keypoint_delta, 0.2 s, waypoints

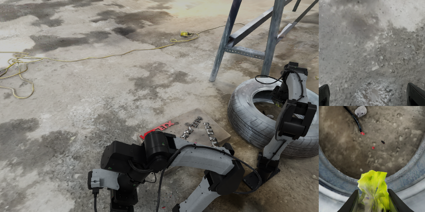R 612 684 864, 20 93 31, 72 8 -69, 29. L -139 606 315, -55 83 -11, -20 0 98, 79. Camera 916, 0 63 78, 100 0 0

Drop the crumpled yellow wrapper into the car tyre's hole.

R624517572508503491489505487 L501500500498499504500499495
